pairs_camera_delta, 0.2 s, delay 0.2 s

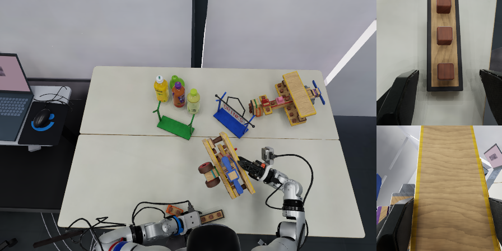R 169 118 848, -88 -46 -9, -5 -9 99, 63. L 53 368 956, 80 7 60, 26 86 -45, 53. Camera 1048, -2 -44 -90

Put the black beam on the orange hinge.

R: position x=+0 y=+0 z=+0 grip=-15 | L: position x=+5 y=+1 z=+11 rotation rx=+0.9 ry=-0.8 rz=-0.1 grip=-3
